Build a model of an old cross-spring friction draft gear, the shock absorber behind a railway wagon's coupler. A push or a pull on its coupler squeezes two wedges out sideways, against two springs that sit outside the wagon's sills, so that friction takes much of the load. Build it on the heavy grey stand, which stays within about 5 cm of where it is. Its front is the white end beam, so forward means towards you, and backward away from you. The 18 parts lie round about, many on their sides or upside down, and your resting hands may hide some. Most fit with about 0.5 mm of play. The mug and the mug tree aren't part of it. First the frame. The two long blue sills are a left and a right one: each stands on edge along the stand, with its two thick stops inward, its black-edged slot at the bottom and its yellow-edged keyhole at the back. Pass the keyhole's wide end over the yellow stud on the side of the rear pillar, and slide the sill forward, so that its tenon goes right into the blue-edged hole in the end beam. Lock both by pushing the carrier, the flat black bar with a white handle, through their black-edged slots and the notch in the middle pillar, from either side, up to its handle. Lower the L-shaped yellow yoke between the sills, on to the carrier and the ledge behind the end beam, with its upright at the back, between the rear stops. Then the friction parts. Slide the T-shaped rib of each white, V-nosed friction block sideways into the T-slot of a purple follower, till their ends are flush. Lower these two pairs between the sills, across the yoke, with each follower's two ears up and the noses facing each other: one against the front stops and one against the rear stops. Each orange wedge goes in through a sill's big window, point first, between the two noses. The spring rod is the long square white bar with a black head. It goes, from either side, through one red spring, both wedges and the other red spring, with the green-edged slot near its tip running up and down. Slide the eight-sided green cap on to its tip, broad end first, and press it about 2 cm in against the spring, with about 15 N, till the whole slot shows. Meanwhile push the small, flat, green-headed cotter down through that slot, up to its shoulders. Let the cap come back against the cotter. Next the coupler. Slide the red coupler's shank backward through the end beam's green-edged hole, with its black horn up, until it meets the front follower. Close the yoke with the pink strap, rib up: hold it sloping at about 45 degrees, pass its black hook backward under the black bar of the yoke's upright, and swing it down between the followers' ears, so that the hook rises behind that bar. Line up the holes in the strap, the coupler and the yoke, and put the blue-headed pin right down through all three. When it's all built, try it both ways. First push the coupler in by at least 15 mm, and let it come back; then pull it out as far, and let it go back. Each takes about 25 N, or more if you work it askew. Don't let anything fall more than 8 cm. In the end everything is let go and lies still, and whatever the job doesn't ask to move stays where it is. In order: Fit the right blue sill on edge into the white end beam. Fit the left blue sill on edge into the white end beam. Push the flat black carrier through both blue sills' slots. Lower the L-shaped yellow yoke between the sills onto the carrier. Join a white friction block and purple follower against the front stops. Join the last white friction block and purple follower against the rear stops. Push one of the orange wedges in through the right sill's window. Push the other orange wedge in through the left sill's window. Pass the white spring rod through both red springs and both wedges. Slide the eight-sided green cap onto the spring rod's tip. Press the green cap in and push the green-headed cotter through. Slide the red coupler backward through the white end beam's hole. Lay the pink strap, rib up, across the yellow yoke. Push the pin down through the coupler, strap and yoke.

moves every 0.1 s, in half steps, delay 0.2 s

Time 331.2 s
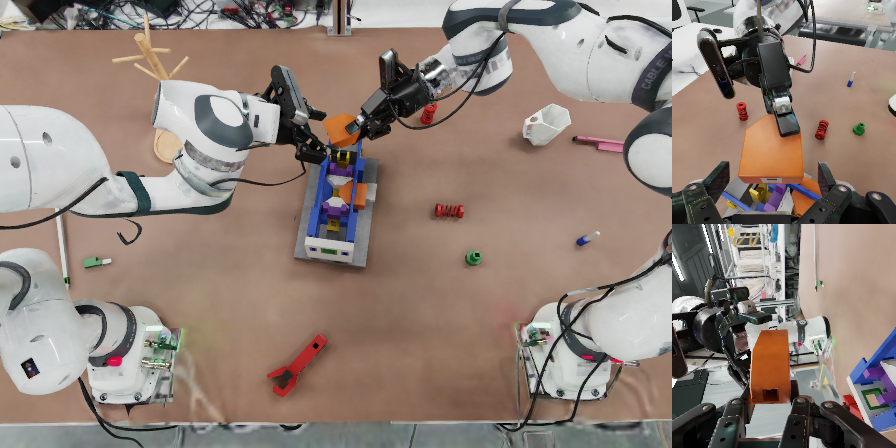C570 R504680368419512443514599501033e614605323 L497682370577559524532496405085e383588283

L510512508502500501494
L506510507499500502491
L503504503
L499500502500500500460
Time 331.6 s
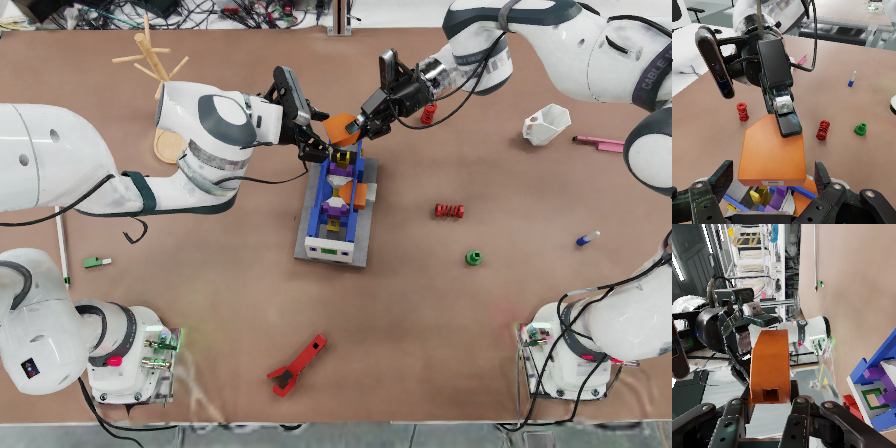C570 R504680368419512443514599501033e614605323 L498683371577559524532497405079e384588284

L498498499500500500460
L496496499500500500460
L496498499500500500460
L496496499500500500460
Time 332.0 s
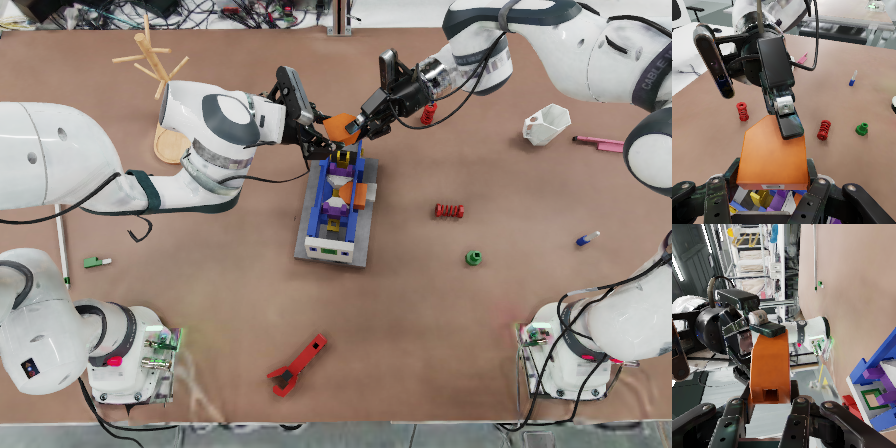C570 R504680368419513443514599502033e614605323 L499684372577559524532497405061e385588285

L496496499500500500460
L496498499
L496498499
L496498499
L496498499
L496498499
L496498499
L496498499
L496498499
L496498499
L496498499
L496498499
L496498499
L496498499
L496498499
L496500499
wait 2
R502502501
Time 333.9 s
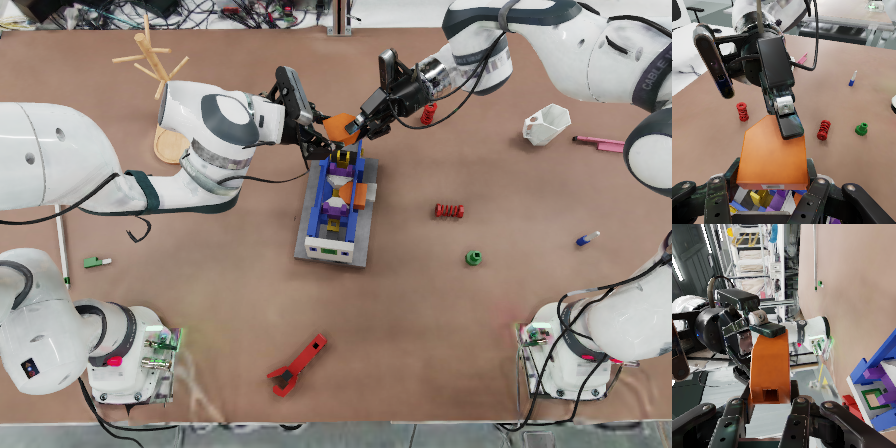C570 R504680368419513443515599502033e614604323 L499683371577559524532497405061e385588285

R502500501500500500516
R502498501500500500516
R516496510500500500516
R528494521500500500510
R550486538 L504500495
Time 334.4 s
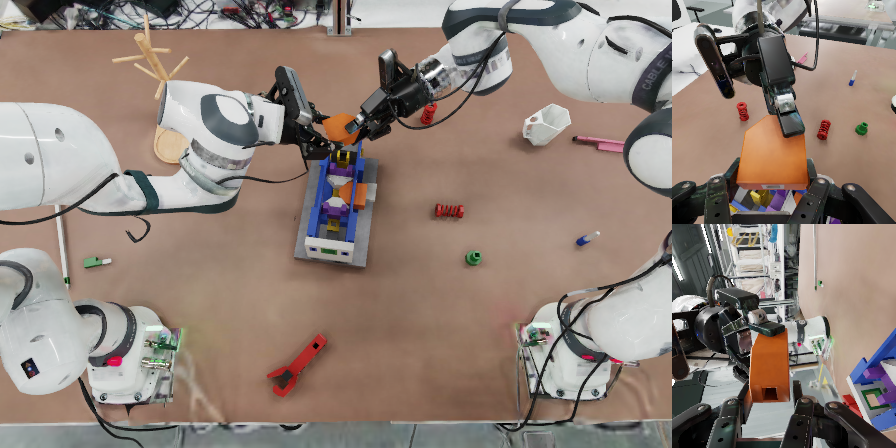C570 R504680368419513443515599501044e614604323 L498683372577559524532497405061e385588284

R570480547 L508500495
R601480561509500493500 L508500495
R625482571519502483500 L508500495
R647498565530506471521 L498514493499502502490
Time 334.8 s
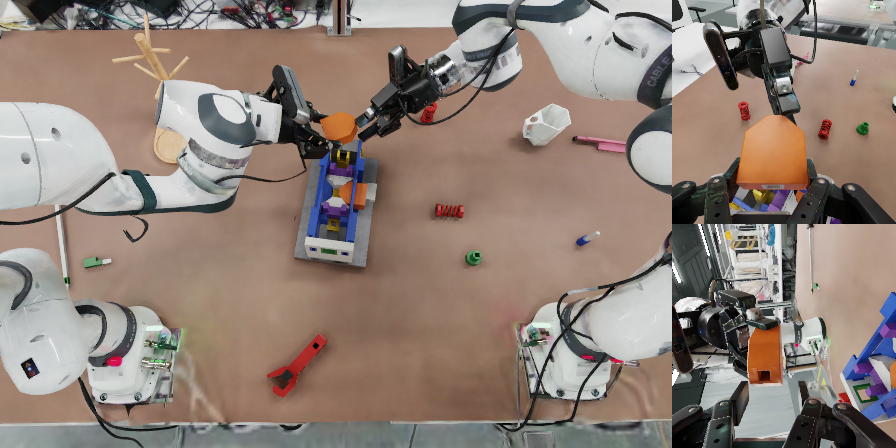C570 R513681373418515444517599502049e617603322 L498683372577559525533497405061e384588284

R660510550538510461521 L486526493499504502490
R667524533545512453520 L467546492500510504490
R668536523550516446508 L452560491500514506490
R653534513546514451500 L431582492503524510490
